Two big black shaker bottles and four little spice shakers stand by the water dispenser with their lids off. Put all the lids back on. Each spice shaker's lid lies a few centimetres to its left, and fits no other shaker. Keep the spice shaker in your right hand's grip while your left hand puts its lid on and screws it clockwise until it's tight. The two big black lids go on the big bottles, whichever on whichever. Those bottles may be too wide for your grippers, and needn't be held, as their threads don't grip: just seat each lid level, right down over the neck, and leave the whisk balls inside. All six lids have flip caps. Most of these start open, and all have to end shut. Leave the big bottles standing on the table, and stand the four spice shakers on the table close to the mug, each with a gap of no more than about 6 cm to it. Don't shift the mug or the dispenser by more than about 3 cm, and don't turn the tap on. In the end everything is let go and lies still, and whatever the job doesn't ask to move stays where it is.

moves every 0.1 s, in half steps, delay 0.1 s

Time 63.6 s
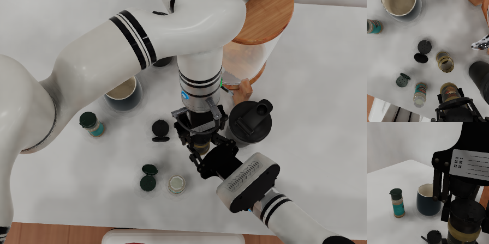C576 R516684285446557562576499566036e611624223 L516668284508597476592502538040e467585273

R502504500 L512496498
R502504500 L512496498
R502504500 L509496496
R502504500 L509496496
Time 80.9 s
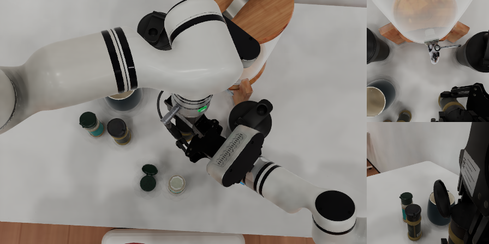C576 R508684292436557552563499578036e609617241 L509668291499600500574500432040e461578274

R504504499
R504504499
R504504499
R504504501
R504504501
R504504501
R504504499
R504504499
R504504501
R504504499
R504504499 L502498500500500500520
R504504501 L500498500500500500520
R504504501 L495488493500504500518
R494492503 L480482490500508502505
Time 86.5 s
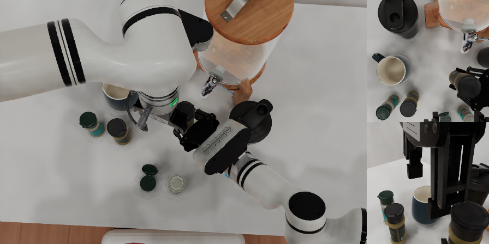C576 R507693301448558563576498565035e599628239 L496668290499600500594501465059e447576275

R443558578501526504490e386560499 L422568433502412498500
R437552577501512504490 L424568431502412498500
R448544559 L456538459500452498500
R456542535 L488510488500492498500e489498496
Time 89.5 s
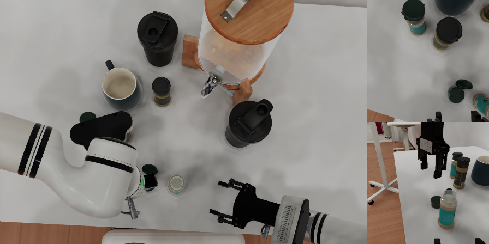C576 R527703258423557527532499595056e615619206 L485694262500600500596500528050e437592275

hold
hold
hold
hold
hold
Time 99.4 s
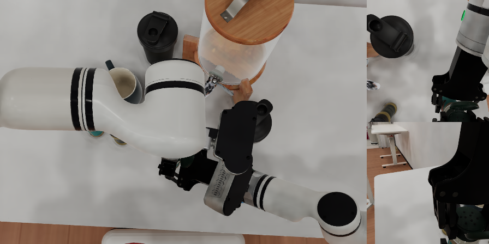C576 R500684277425557534540499592037e609612246 L503670276499600500479500402036e451582276

R504504501 L505496503
R506506501 L505498503
R504506501 L505498503
R504506501 L505498503
R504506501 L505498503
R504506501 L505498503
R504504501 L505498503
R504504501 L505498503
R504506501 L505498503
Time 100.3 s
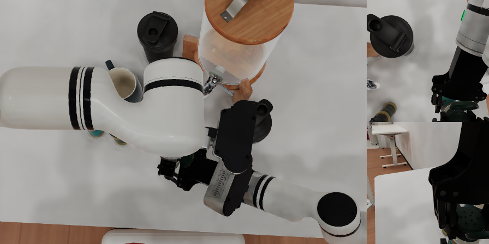C576 R500684277425556534540499592037e609612246 L503670276499600500479499402036e451582276

R504506499 L504498501
R504506499
R504506499
R504506499
R504506499
R504506499 L502498502502500500525
R504506499 L502498502502500500525
R504504499 L509490496500508500521
R501498504 L501488486497514505505
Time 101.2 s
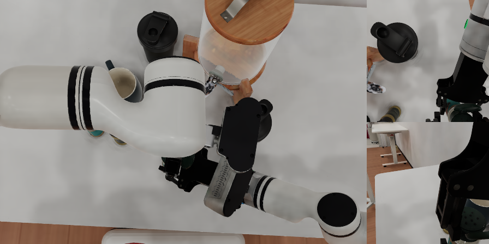C576 R501685276425557533540499592037e609612246 L505668277501600501477501403058e452581276

R501498504 L523480481498516502500
R501498504 L532476478499516504500
L543486478499510504500
L545500479
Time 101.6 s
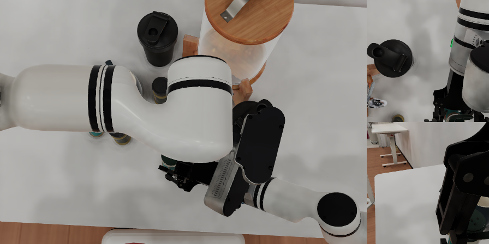C576 R501684277425557533540499592037e609612246 L512663275501600501468502405058e458579275

L538506499
L530506521
L509506529
L495504525
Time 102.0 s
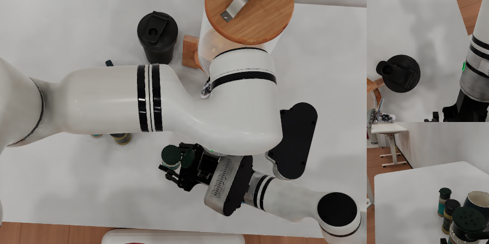C576 R501684277425557534540499591037e609612246 L521663278501600501467502406058e466579273

L479494516
L469486508
L458490506
L451496509
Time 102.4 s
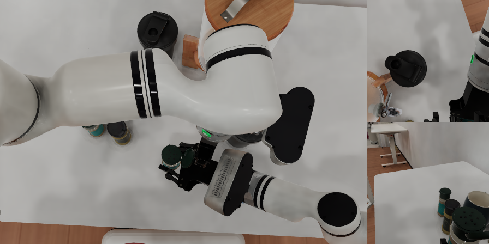C576 R501684277425557534540499591037e609612246 L517660282501600501467502406058e463578273

L439508511
L432518515
L443524513
L457524508
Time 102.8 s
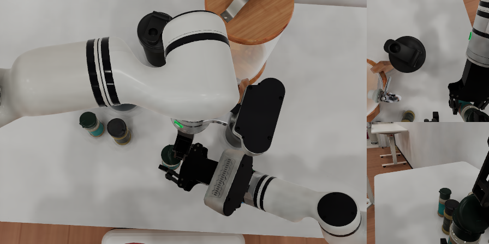C576 R501684277425557534540499591037e609612246 L509662284501600501467502406058e456578275

L474524501
L483526497
L491524494
L490520492e502500500
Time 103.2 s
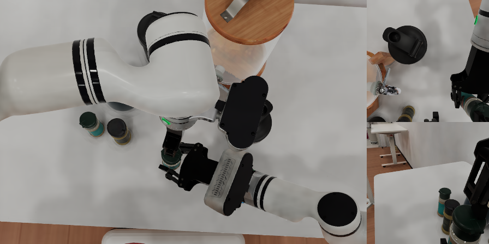C576 R501685277425557534541499591037e609612246 L506665286501600502467502405058e453580275

R498498498 L490516492e502498500
R494492501 L488510492
R494492501 L486492492
R494492499 L486474490
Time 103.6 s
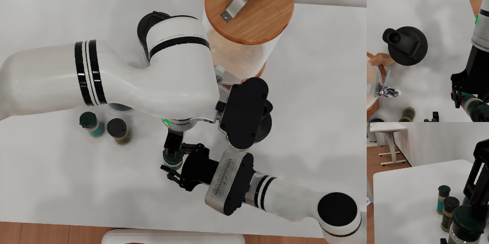C576 R501685277426558534541499591037e609612246 L506666286502600502467502406059e453580275

L488482492
R506510499 L491496494
R506510499 L489504494
R504506497 L491504494
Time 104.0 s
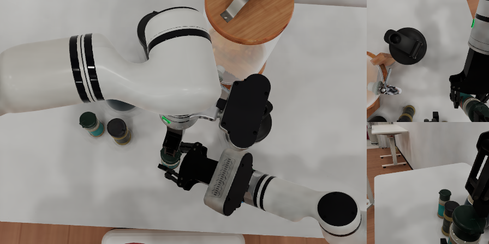C576 R500684277425557534540499592037e609612246 L506662286501600502467502406059e453578275

R502504498 L491504494
L491504494
L493504495
L495504497
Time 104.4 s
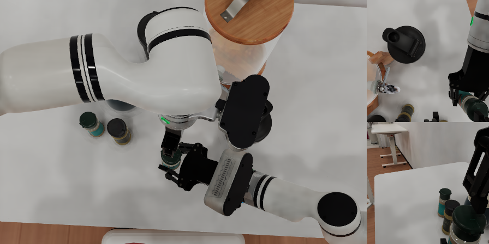C576 R501684277425557534540499592037e609612246 L505663286500600501467501406059e453578275

L497502496
hold
hold
hold
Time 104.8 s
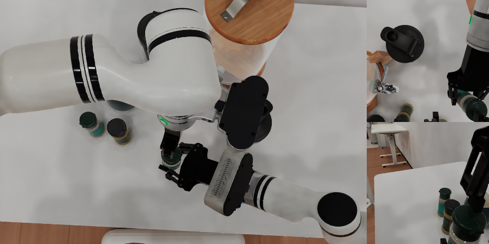C576 R501684277425557534540499591037e609612246 L505663285500600501467501406059e453577275

hold
R498500502 L498476500
R498502502 L494450501
R483524528500504500490 L461448499500494500500
R467548553500506500490 L426458496502488500500
R454558568500506500490 L389478492502480500500
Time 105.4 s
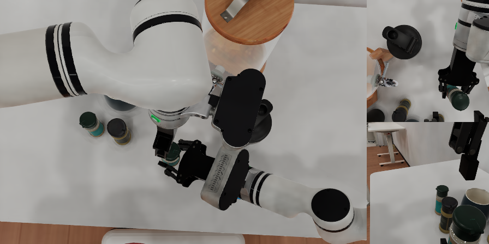C576 R499690283427558536544498590037e605616248 L497654283499600500470500404059e445573274

R447560565498504502490 L371492494502476500500
R443560566500506502490e429562503 L360504492500474500500
R443562564500506502490e422562496 L362508491500474500500
R454556537495504505490 L366510489500474500500
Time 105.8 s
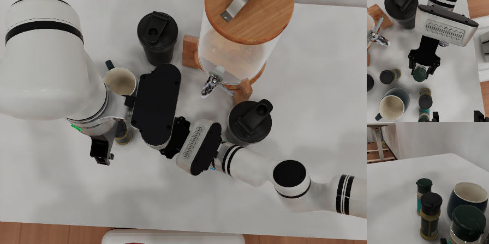C576 R491704298430558540548498588037e592627249 L471655281499600500486500401059e421572268

R469550518 L371510487502474500500
R480534502 L392508490502478500500
R489522496 L411506494500484500500
R493508495 L453504499500492500500
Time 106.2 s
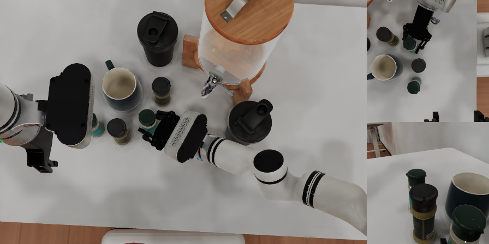C576 R487712301429558540548499588037e584633247 L450656278500600500500500400059e404570257

L484502499e492488487
Le502488498
L501496504
L501496504
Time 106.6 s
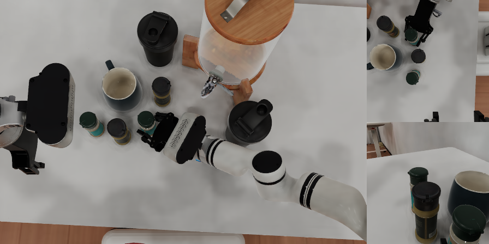C576 R487713301429558540548499588037e584634246 L447657278500600500501500400059e401569254

hold
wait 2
R500498500500502500520
R502498500500502500520
R517486491500500500518
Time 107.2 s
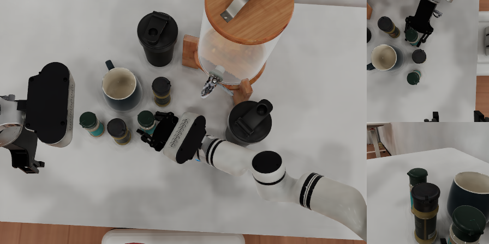C576 R487712301429558540548499587045e584634246 L448656278500600500501500400059e401569254

R534474484
R550458483
R559450481
R563440480
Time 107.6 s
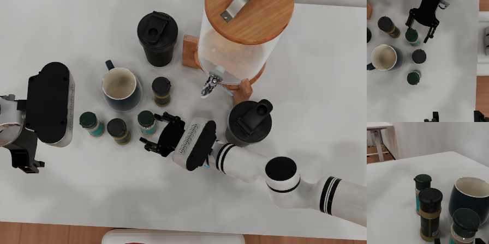C576 R492703295428557539547500588056e594628246 L448656278500600500501500400059e401569254

R567434479
R545460492
R525492503
R509502502
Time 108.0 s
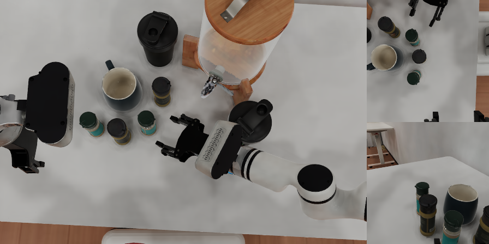C576 R500695293428557540548499588056e603620246 L448656278500600500501500400059e401569254

hold
hold
hold
hold
hold
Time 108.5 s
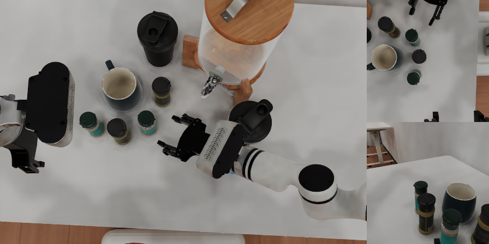C576 R501695293429558540548499588056e603620246 L448656278500600500501500400059e401569254

hold
hold
hold
hold
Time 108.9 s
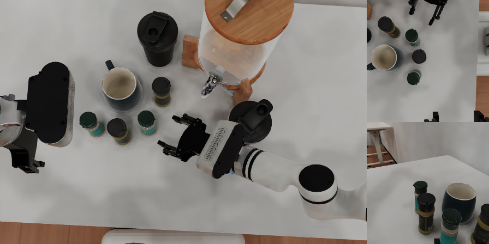C576 R501695293429558540548499588056e603620246 L448656278500600500501500400059e401569254

hold
hold
hold
hold
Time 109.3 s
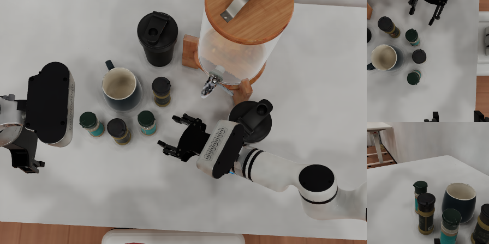C576 R501695293429558540548499588056e603620246 L448656278500600500501500400059e401569254

done
